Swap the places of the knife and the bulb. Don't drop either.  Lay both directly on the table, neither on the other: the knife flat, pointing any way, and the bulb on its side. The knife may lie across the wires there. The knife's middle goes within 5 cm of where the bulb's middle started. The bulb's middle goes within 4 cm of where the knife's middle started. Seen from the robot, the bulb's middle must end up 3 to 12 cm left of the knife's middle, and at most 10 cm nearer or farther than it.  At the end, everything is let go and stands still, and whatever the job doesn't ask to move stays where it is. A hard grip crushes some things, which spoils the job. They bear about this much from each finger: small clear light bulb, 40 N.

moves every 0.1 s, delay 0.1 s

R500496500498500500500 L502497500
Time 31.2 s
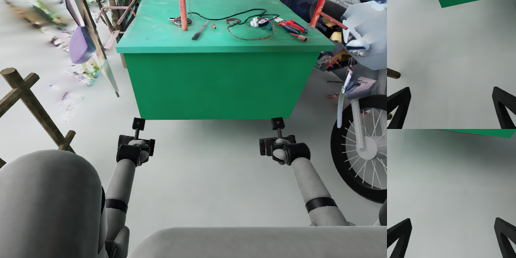C545 R585658383511567573599483501089e574604267 L442657383484565574597523501090e455604266

R500491501497500500500 L502494499499501500500
R499473502494500500500 L508480498499504499500
R499455505491499500500 L515471496498506498500
R499440508491499500500 L517463496498507498494
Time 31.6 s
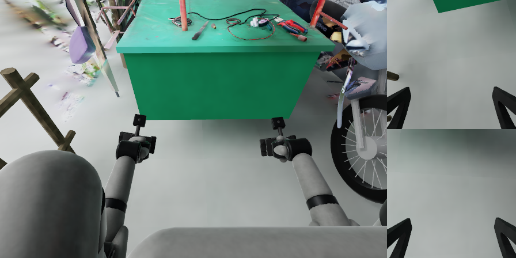C545 R585655381512575565599484501089e575603269 L445650383487565575598522498090e454604265

R499437507491499500500 L518462495497507497494
R497440505490499501500 L518460494497508497494
R498442504490499501500 L519460495497508498500
R498439505494499501500 L519456497498508498500e491492508
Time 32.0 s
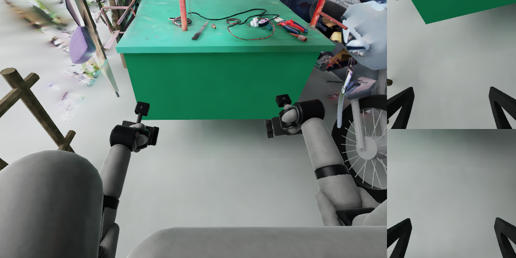C545 R585634381512585552599484504089e580596279 L453635381498569573598517487081e449602264

R499438505497499500500 L520456497498508498500
R500440504 L518456497498507498495
R508441502501499498500 L518457497498508498495
R509460500500501498500 L511472498498505499500
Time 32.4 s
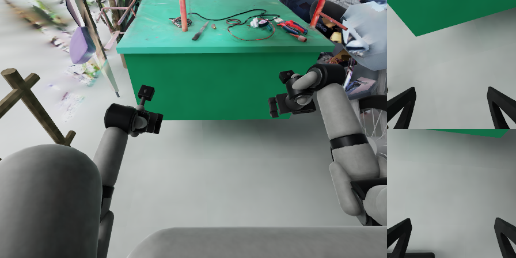C545 R583613383509587549599486506089e585586287 L461620380508570570596513476077e446599268

R504460501501499499500 L510467498498505499500
R499470499499500500500 L507478498498503499500
R498461500500498501500 L511470497498504499500
R498469499499500500500 L507477498499503499500
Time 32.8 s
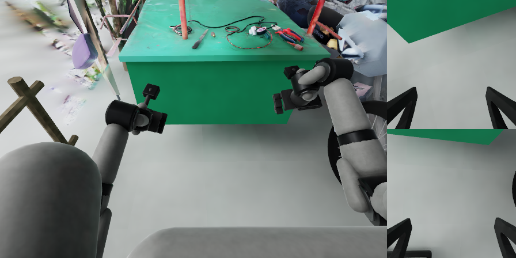C545 R585611383510586550599485506089e588584287 L466620379514572568595510470075e445598269

R500461500501498500500 L511469497499505499495
R499468499499501499500 L507477498499503499495
R498460501501498501500 L512470497498505498500
R498468499498501500500 L507477498498503499500e493464501
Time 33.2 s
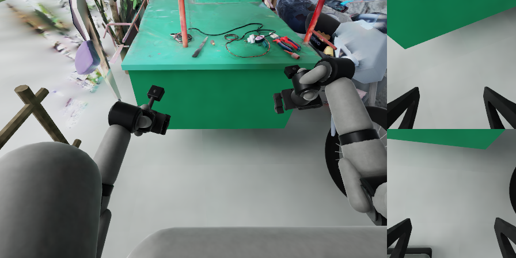C545 R585610383510586550599485506089e588583287 L470621378519572567593508464070e444598269

R499460500500498500500 L512469497498505499500e491461504
R498468498498501499500 L504478498498503500500
R502459501501499499500 L509467499499504499500
R500468500500500499500 L507478498499503500500
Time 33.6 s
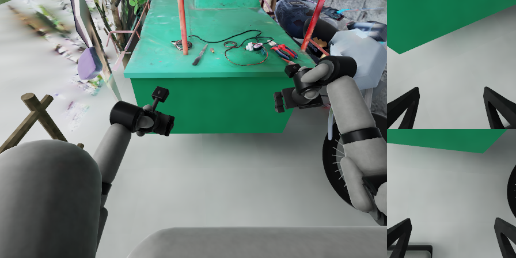C545 R585609384509586550599486507089e589583288 L474622378524573564591505460070e442596269

R497480498498502499500 L503487499
R499468500500500500500 L506477498498504499496
R497473498498501501500 L504481496497503500500
R499463500500499500500 L509470497498504499500
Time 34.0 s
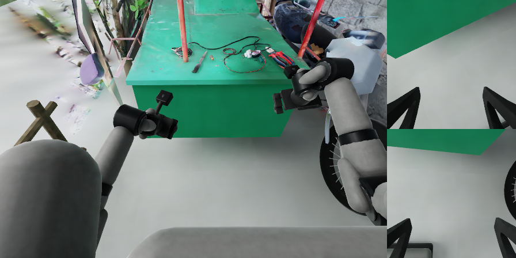C545 R585610383509586550599486506089e588584287 L478625377529573562589503455067e442596269

R500470499499501499500 L507478498499503499500
R500464500500499500500 L508471499499504499500
R500472498499501499500 L505481498498503500500
R499466500500499500500 L507474498499503500500
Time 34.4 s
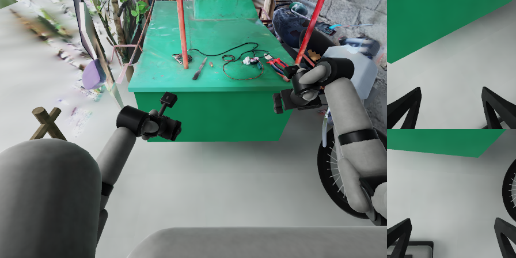C545 R585610383509586550599486506089e588584287 L481627376533573560587501451066e442595270

R500472499499501499500 L504482498
R498479499 L503486499499502500495
R498483499 L500490499499501500495
R499492498 L499493499
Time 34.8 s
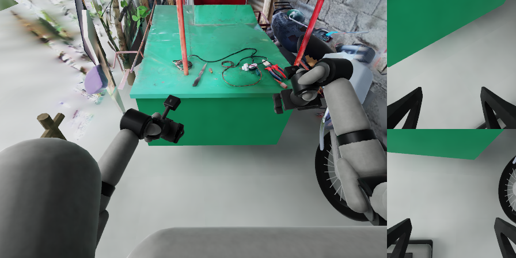C545 R585611384511586550599485505089e587584288 L484630376536573558585499448062e442596270

R500497499 L498496500
L498500499
L498501499
L498501500
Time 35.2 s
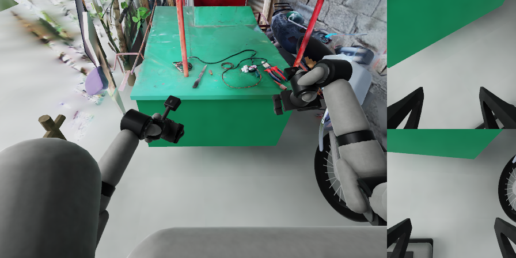C545 R585612383511586549599485505089e587584287 L485630376536573558585499447061e442595270

hold
hold
hold
hold
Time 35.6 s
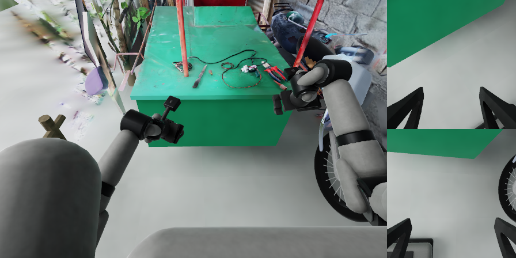C545 R585612383511587549599485505089e587584288 L484631376536574558585500448061e442595270

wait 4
B504497501
B509495503
B513492504
B515490504
B516489504
L500498500 B516489504
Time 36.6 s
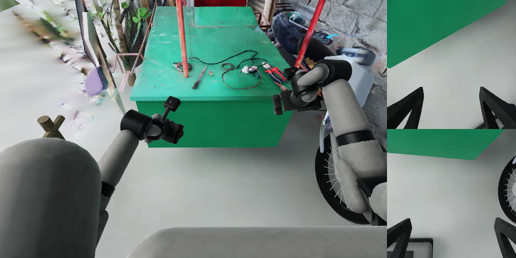C545 R585612383511587549599485505089e587584287 L484631376536574557585500447061e442595270

L500498500 B516489504
B517489505
B517488505
B517488505
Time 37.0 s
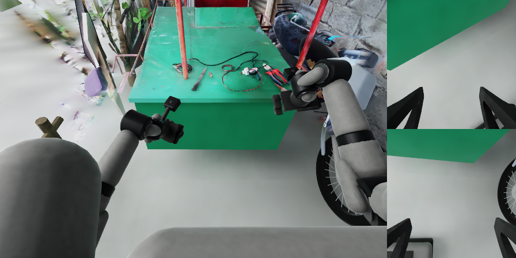C545 R585612383511587549599485505089e587584287 L484631376536574557585500447061e442595270

B516488505
B516489504
B516489504
B516489504
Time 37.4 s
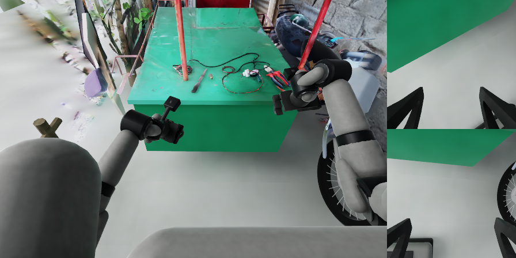C545 R585612383511587549599485505089e587584288 L484631376536574557585500447061e442595270

B516489505
B517489505
B517489505
B517488505
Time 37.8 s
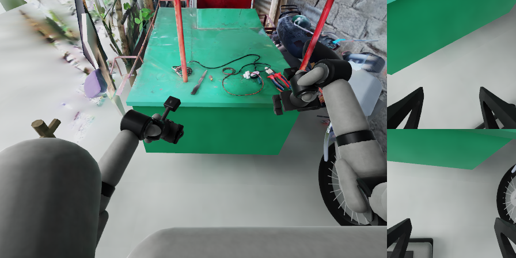C545 R585612383511587549599485505089e587584287 L484631376536574557585500447061e442595270

B516488504
B516488504
B516489505
B516489505
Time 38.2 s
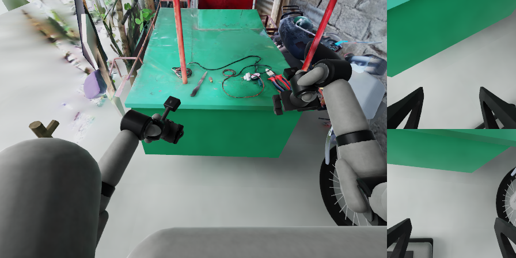C545 R585612383511587549599485505089e587584288 L484631376536574557585500447061e442595270

B516489505
B516489505
B516489504
B517489504
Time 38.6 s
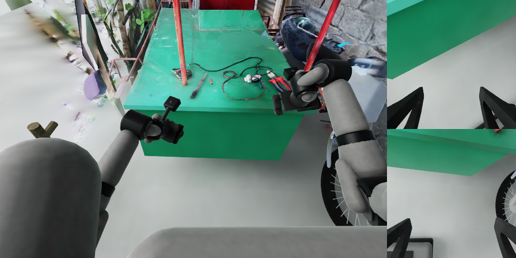C545 R585612383511587549599485505089e587584288 L484631376536574557585500447061e442595270

B517489505
B517488505
B516488505
B516488504
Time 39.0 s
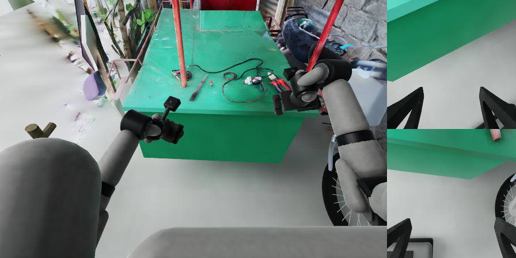C545 R585612383511587549599485505089e587584287 L484631376536574557585500447061e442595270

B516489504
B516489504
B516489505
B516489505
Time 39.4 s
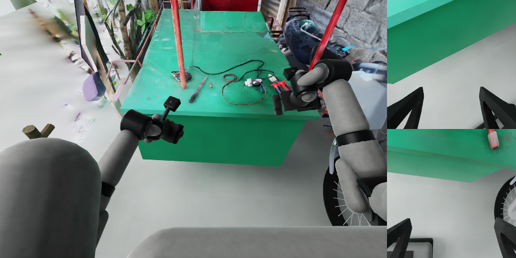C545 R585612383511587549599485505089e587584288 L484631376536574557585500447061e442595270

B516488505
B517488505
B517488505
B517489504
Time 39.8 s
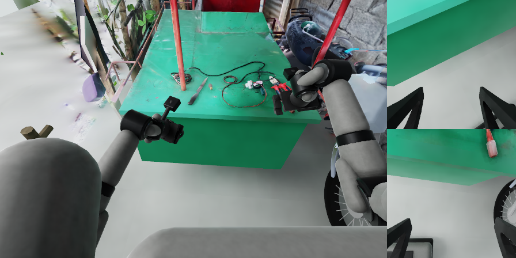C545 R585612383511587549599485505089e587584287 L484631376536574557585500447061e442595270

B516489504
B516489504
B516489505
B516489505
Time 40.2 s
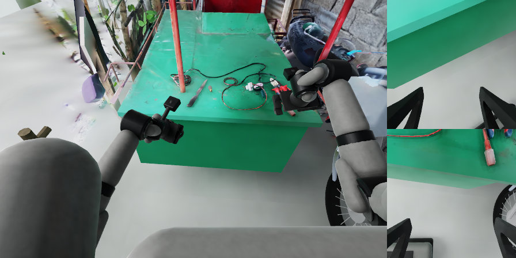C545 R585612383511587549599485505089e587584288 L484631376536574557585500447061e442595270

B516488505
B516488505
B516488505
B516489504
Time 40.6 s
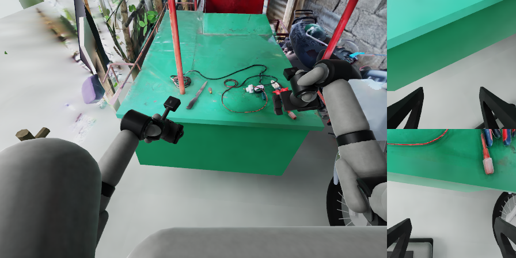C545 R585612383511587549599485505089e587584287 L484631376536574557585500447061e442595270

B516489504
B516489505
B516489505
B517489505
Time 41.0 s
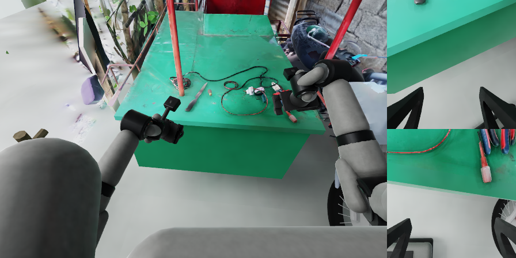C545 R585612383511587549599485505089e587584288 L484631376536574557585500447061e442595270

B517489505
B517488504
B516488504
B516488505
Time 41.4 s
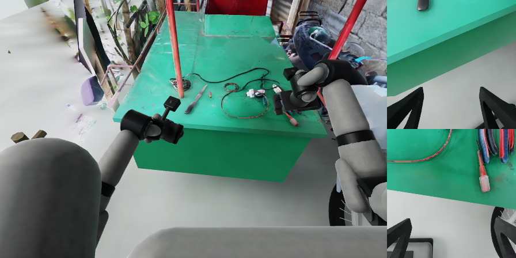C545 R585612383511587549599485505089e587584287 L484631376536574557585500447061e442595270

B516488505
B516489505
B516489504
B516489504
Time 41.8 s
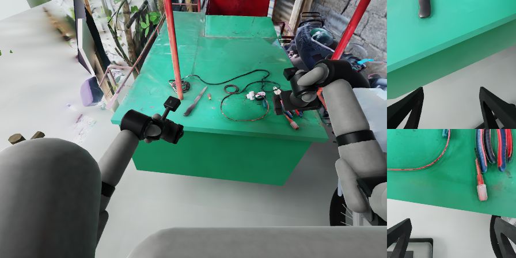C545 R585612383511587549599485505089e587584287 L484631376536574557585500447061e442595270

B516489505
B516488505
B516488505
B516488504
